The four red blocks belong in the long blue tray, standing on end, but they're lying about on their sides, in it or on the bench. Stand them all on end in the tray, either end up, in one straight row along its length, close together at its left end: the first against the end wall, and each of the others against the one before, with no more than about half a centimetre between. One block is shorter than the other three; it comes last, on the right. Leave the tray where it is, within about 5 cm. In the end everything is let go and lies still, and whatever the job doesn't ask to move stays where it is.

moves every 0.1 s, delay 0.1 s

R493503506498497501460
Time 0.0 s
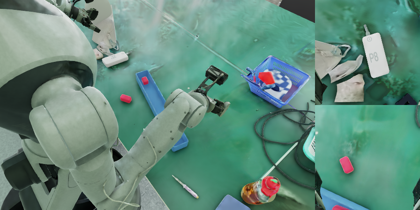C555 R552655369556558559572500431121e463650286 L424651487578559522526501403121e348636404

R487507513495494502460
R481509519494493502460
R479510521494493502460
R477511522494492502460
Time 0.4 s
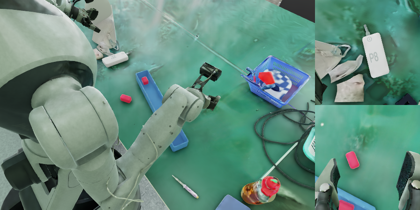C555 R545659375549564559578497438063e465650287 L424651487578559522526501403121e348636404

R477510523494493502468
R476509523494493502483
R476509524495493502494
R477509523495493502500
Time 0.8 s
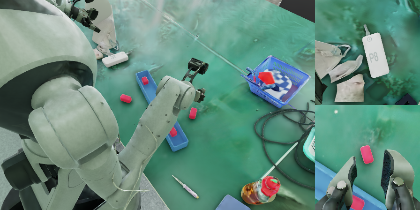C555 R536663384542570558584494446032e467651291 L424651487578559522526501403121e348636404

R476509523494493503500e511499512
R476508524494492503500e512499513
R477508523494492502500
R477509523494493502500
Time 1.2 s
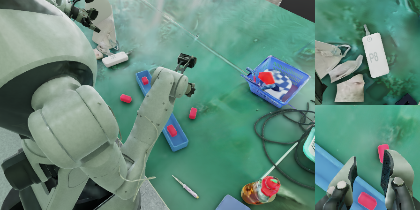C555 R526667393533577555589493456032e470650297 L424651487578559522526501403121e348636404

R476508524494493502500
R476508524494493502500
R476508523495493502500
R476508523495493502500
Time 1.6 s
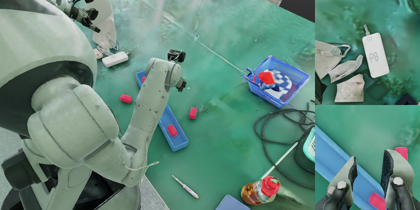C555 R517670402526582551593492465032e472650305 L424651487578559522526501403121e348636404

R476509523494493502500
R476508524494492502500e508495521
R476508524494492501500e508494521
R477509522494493501500
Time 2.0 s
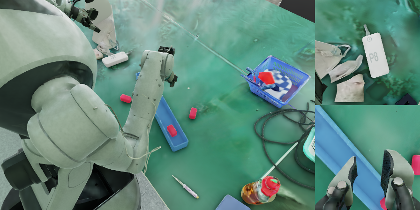C555 R508674411519587546597492476032e474648313 L424651487578559522526501403121e348636404

R476509522494493502500
R476509523494493502500
R478509523494493501500
R480510521494492500500
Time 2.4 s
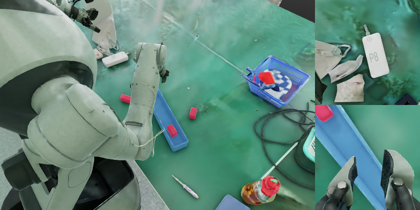C555 R498679419512591540599493486032e478644322 L424651487578559522526501403121e348636404

R478510521494493501500
R479509520494493502500e506486524
R481508518494492502500e509485523
R489507515494492500500
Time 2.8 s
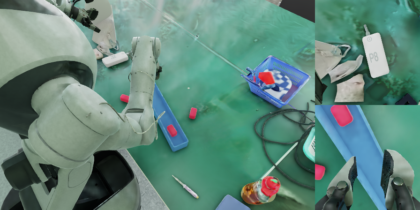C555 R490683427506594532600495497032e480640331 L424651487578559522526501403121e348636404

R488507514495492500500
R488506512495492501500
R488506510495492501500e509484518
R491505509495493501500e512483516
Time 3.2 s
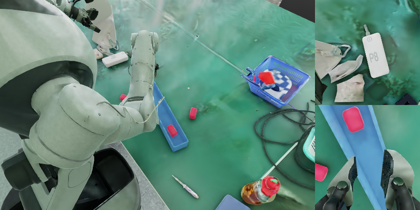C555 R485686431500597526600497509032e481634338 L424651487578559522526501403121e348636404

R497505508495492499500
R496505507496492500500
R493504507496492501500
R493505506497491501500e507484513
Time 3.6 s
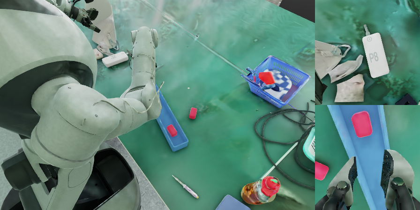C555 R483689434498598519598498520032e483628344 L424651487578559522526501403121e348636404

R493505507498491501500e509484512
R502503503499495498500
R501503502500496499500
R496503504501494501500
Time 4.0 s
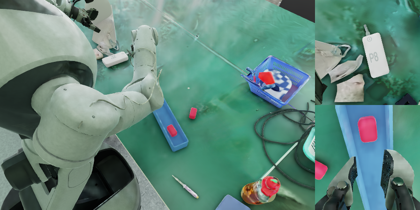C555 R482690436495598517596499529032e485624347 L424651487578559522526501403121e348636404

R496504503501494501500e507493502
R496504504503496501500e511496498
R503505502505497500500
R502506501505497501500
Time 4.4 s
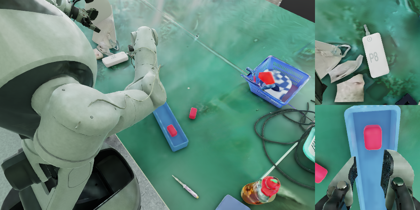C555 R480692438492597522593500536032e487623347 L424651487578559522526501403121e348636404

R500504500
R500502499
hold
hold
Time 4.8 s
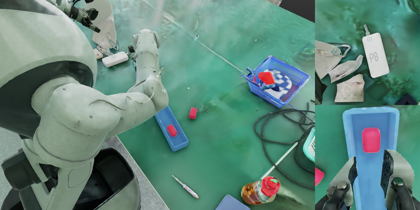C555 R480693438491597524593500537032e488624346 L424651487578559522526501403121e348636404

R500503500
R500506501
R500507500
R498506501499499500500
R498506502e501493505
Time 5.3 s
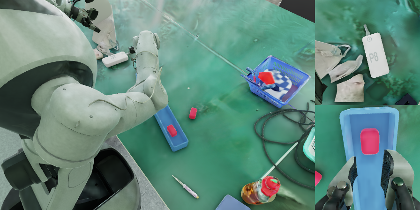C555 R480695438491597523593500538032e488624346 L424651487578559522526501403121e348636404

R499505503e502493505
R502505502
R500506502500499500500
R499505502
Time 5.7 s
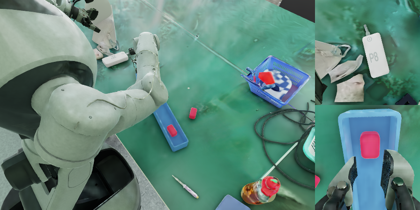C555 R480697439490597523592500539032e488622348 L424651487578559522526501403121e348636404

R499505502
R499505502
R499504502
R499505502500499500500
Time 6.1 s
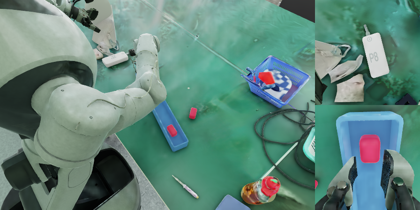C555 R480700439490597523592500539032e486622349 L424651487578559522526501403121e348636404

R499506502
R499505501
R499505502
R498505502e498494506
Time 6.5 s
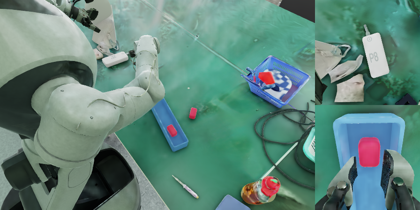C555 R480702440490597523592500539032e485621350 L424651487578559522526501403121e348636404

R499505501
R502505501
R500506501
R498504501
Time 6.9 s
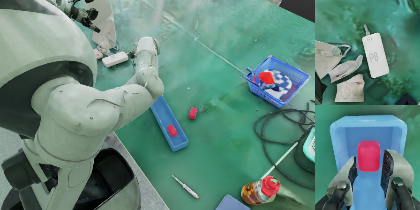C555 R480704440490597523592500539031e485620351 L424651487578559522526501403121e348636404

R499502501
hold
hold
hold
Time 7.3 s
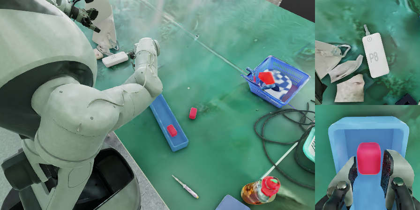C555 R480705440490597523592500539031e484619352 L424651487578559522526501403121e348636404

hold
R499499501500499499495
R499499500500499499495
R499500500500499500495
R500500500500500500495
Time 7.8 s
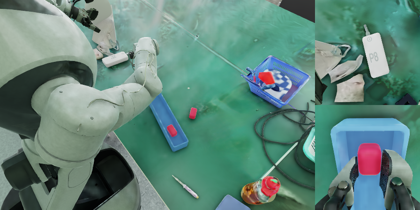C555 R479705440490597523591500541028e483619352 L424651487578559522526501403121e348636404

R501500500500500500495
R500500500500500500495
R500500500500500500508
R500487500
